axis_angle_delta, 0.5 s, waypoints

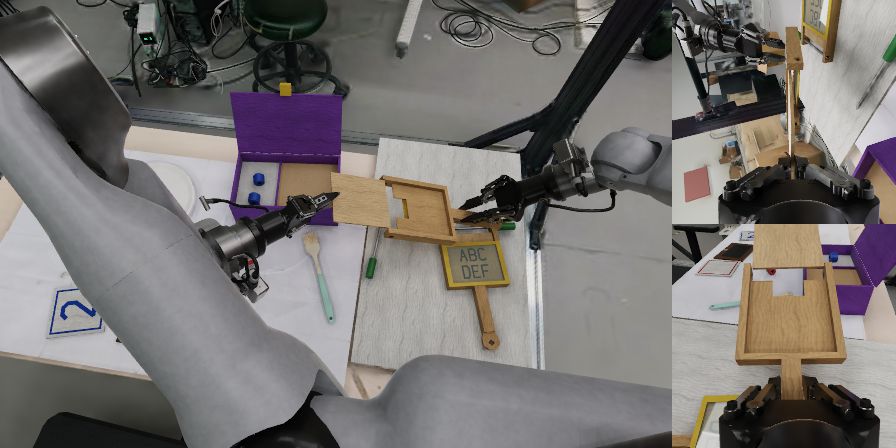R 466 -10 95, -15 77 -62, 98 19 0, 22. L 420 237 188, 71 -65 -28, -7 34 -94, 4. Camera 6 173 872, 46 7 -88, 15 -99 0

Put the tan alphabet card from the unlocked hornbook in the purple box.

right position: 0.0 0.0 0.0; rotation: -0.76 0.14 0.64 0.1; gripper: 0.0
left position: 8.4 11.9 -3.8; rotation: 0.93 0.21 0.32 7.1; gripper: 0.0
